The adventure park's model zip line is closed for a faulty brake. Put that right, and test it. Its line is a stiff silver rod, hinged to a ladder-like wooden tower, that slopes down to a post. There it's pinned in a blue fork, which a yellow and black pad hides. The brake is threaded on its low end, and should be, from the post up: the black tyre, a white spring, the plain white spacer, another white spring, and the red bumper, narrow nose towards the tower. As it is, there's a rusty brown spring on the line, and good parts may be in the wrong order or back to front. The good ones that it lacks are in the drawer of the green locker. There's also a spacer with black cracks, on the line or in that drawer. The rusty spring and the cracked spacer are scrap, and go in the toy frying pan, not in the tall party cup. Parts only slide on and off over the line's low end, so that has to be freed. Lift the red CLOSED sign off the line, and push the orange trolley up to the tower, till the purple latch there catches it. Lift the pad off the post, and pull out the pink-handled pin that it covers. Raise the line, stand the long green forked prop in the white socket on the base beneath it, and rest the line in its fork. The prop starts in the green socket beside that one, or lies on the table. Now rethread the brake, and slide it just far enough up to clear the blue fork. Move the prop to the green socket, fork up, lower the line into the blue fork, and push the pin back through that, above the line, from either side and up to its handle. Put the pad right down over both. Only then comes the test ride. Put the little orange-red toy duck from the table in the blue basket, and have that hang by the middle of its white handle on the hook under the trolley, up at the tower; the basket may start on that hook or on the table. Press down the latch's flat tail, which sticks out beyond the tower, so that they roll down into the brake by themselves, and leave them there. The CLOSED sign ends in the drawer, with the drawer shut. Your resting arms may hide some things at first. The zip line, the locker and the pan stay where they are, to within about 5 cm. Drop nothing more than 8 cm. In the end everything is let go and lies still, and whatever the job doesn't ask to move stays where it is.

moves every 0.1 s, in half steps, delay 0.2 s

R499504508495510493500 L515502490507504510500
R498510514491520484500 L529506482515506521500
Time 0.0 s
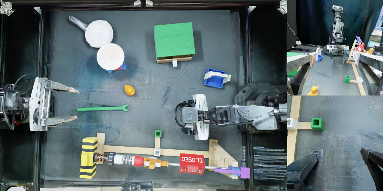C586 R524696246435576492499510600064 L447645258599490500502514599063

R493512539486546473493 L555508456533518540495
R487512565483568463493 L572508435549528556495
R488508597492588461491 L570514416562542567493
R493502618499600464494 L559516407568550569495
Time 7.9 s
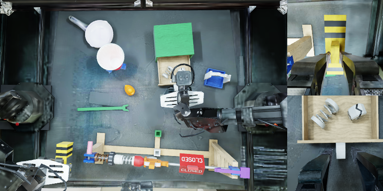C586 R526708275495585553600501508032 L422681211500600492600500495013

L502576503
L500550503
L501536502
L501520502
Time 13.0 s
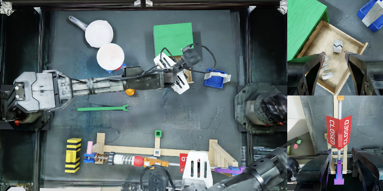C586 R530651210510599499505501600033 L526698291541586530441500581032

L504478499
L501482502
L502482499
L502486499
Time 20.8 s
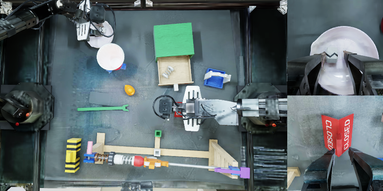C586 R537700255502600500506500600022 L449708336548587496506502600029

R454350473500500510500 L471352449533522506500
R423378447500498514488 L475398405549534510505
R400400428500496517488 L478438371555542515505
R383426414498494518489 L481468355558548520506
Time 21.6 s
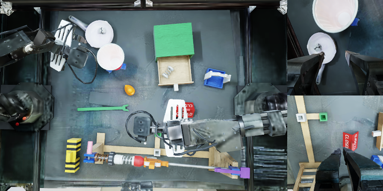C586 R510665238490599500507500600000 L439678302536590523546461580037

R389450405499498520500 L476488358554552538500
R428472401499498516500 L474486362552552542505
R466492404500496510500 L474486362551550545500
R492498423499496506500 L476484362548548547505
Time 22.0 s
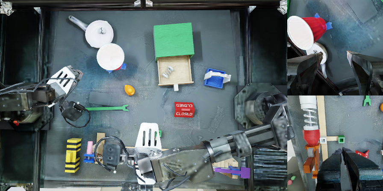C586 R493661225483598501507500600000 L435676279527589537573456552042

R500494441499496506500 L483478358545546547500
R500488468497498507500 L485478354539542546500
R497482485497498507500 L486482351535538546500
R497482492499498506500 L493490348529530541500
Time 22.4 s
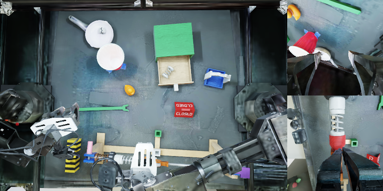C586 R491663213482598501506500600000 L430675251513582556596476512048

R497482492 L502494347520524532500
R498482494 L517504344512514516500
R499480491497498507500 L525510345506508508500
R500484493 L563520375
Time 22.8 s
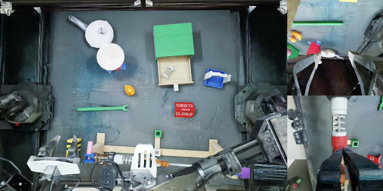C586 R491663213481598501506500600000 L429674225505575566600498495048

R501484494 L591530407
R502486499 L594540463
R502486499 L588546507498498494500
R500488500 L560546533498498494500
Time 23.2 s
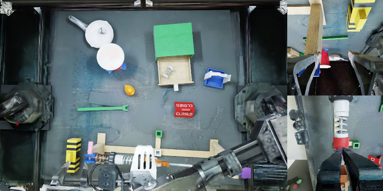C586 R490663212480598501505500600000 L438679209504574567600501493047

R501492502 L536544543498498494500
L517538542
L507530531
L504512517
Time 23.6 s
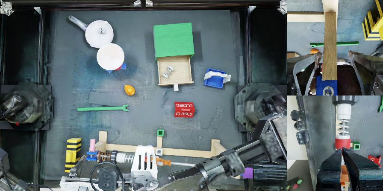C586 R490661212479598500505501600000 L447689214504575566600501494048

L506500508
L505494504501500494460
L505492504501498494460
L504492502501498494465
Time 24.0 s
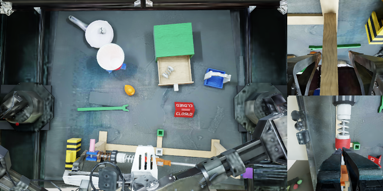C586 R490661212479598500505501600000 L447692216505575566600500493035

L501492502499498496477
L501492502499498496477
R500504497 L501492502500498497477
L501494502
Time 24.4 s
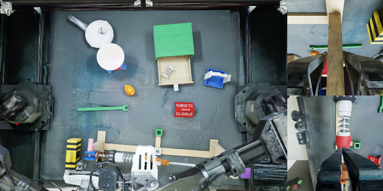C586 R490661212479598500505501600000 L448692216505575566600500493024

L501492502
L503494500
L503494500
L503494500
L502496499
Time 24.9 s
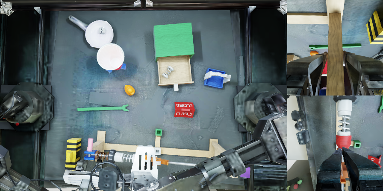C586 R490661212479598500505501600000 L447692217504574567600500494024

L503496498
L502496499
L503496500
L503496498
L503498498
L503498498
L502498499
L503498498
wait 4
R512502506
R523500508502502499500
R541492510500504497500
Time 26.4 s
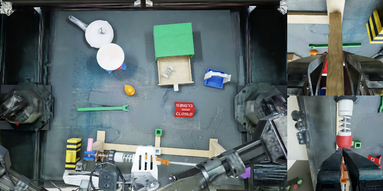C586 R491662212479598501505500600000 L448691217505574567600499494024

R555482508498502497500
R576482500499500491500
R588484497498500487500
R597482492498500484500
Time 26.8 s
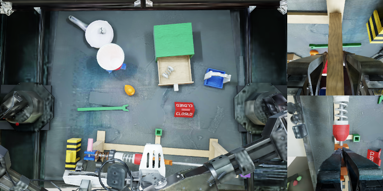C586 R499661214483599501507500600000 L448691217505574567600499494024

R600482493497500482500
R600484493497500482500
R601486495499500481500
R594488495499500481500
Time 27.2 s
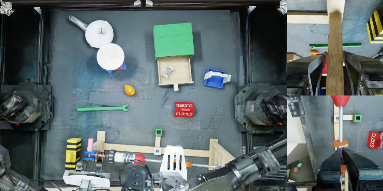C586 R516659212493600500507501600000 L448691216505574567600499494024

R590492495497498482500
R569494498498498487500
R553496499500500490500
R540500498501500492500
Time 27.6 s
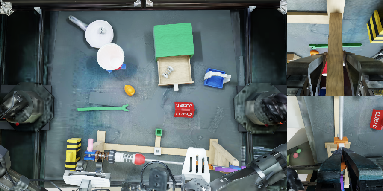C586 R531656211503600499507501600000 L448691216505574567600499494024

R534500500500500493500
R523500498
R513502501
R508502501
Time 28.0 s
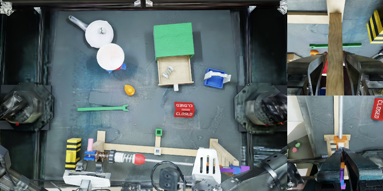C586 R535656211505600499507501600000 L448691217505574567600499494024

R506504501
R504502499
R506502501
R504502499
hold
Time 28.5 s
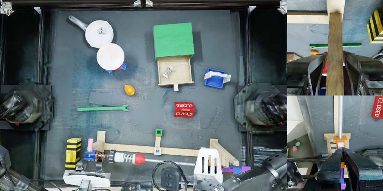C586 R536656211506600499507501600000 L448691217505574567600499494024

hold
hold
R484496519
R468490537
R426492557495484506514
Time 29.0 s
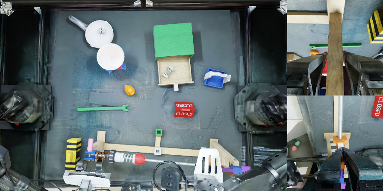C586 R537656211507600499506501600000 L448691217505574567600499494024

R389498571489468512506
R370514545481444525506
R369528512473426534500
R364532491475414547508
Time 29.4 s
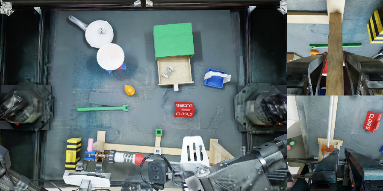C586 R525655219503600495490506599007 L448691217505574567600499494024

R359530487478410555506
R349522501487414565509
R347516512494418571507
R343508530507424579510
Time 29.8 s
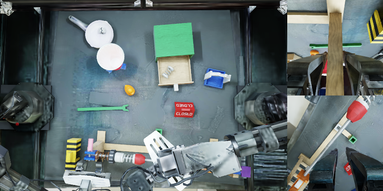C586 R500661218480595474430505572015 L448691217505574567600499494024

R342502543514432583507
R357496554523444577508
R371494564528456571506
R391502557526470558506
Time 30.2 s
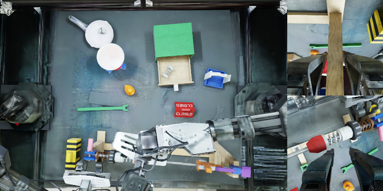C586 R474662222452580464413461529027 L448691217505574567600499494024

R403506549522482545500
R428516526511492526500
R448516510504500512500
R471510504
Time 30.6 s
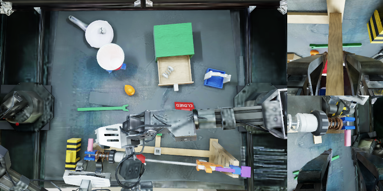C586 R459664229437570466424435507032 L448691217505574567600499494024

R482502505
R487496506
R489494505
R489494505
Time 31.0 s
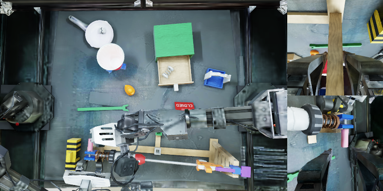C586 R456665229436569466425434507032 L448691217505574567600499494024

R490496507
R492496506
R495498503
R498498504
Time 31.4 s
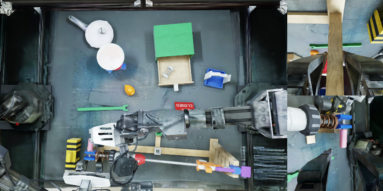C586 R455665229436569466426434507032 L448691217505574567600499494024

R498498504
R498500504
R499498506
hold
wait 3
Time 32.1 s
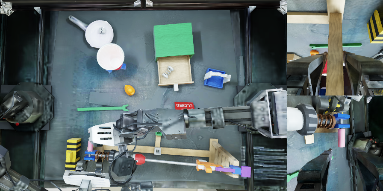C586 R455665230435568466426433508032 L448691216505574567600499494024

hold
R489514495
R478526489
R469530488
R468528483
R472522481
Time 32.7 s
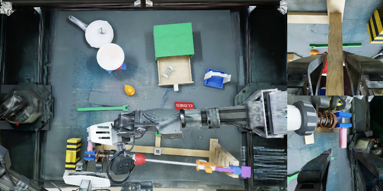C586 R452669230435569467426434508032 L448691216505574567600499494024

R477518477
R488508479
R495498482
R500496486
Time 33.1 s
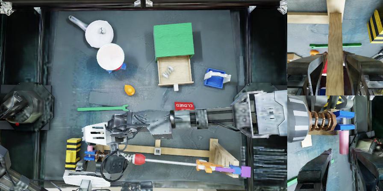C586 R448673229435569467425434509032 L448691216505574567600499494024

R499494488
R501496484498498501468
R501494487498500501468
R500496490498500501482
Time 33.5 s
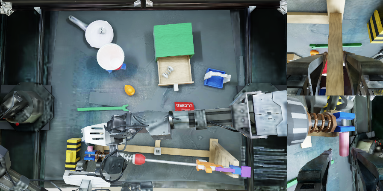C586 R447673228435568467426434509019 L448691216505574567600499494024

R502498489500498500487
R503500490500498500487
R502500489500498500487
R500498490
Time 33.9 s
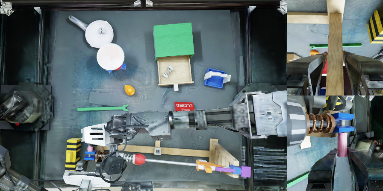C586 R447672228435568467426433509015 L448691216505574567600499494024

R500498490
R503498490
R501498492
R501498494
R501500492
R501498494
R503500493
R502500496
R503500493
R501498494
R501498494
R502500496
R501502494
R502500496
R499496496
R501500494
R502500496
hold
R501498494
R502500496
R502500499
hold
hold
hold
R499498496
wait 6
R500498507
R501500519
R502502528
R504498537
R504502551
R504502558
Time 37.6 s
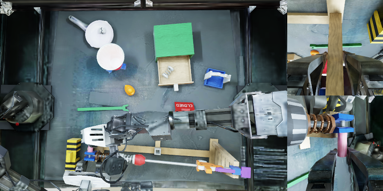C586 R447672228435567466427433507015 L448691216505574567600499493024

R506500584500506497490
R506500606502508499490
R540512626498516490490
R571524639495524479490 L494500495
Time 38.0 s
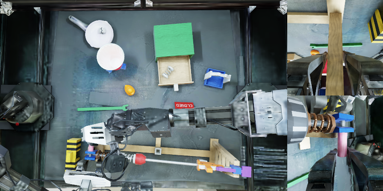C586 R448672229436567463426433506015 L449691217505574567600499494024

R607536618493534469490 L493502493
R637554590490540458490 L478506479
R657572566490542451490 L459512463495504506490
R678588551491540445490 L442516453494506512490
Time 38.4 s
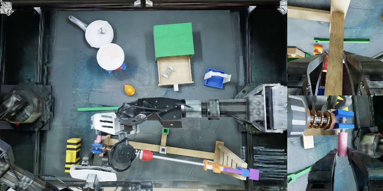C586 R459671237436569466423440522015 L456689223508572569600493496025

R701600535493536441490 L431518451496504515523
R500500500500500500490 L500500500500500500523
R500500500500500500490 L500500500500500500519
R479506505 L494502495
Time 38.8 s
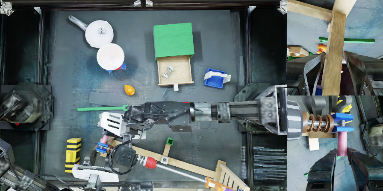C586 R462670235438571467422446531015 L457688222510573568599492494039

R487504526499508498490 L494504492
R488506531500506497490 L497506495
R489506532500508500490 L499506498
R490506534500508500490 L497504500
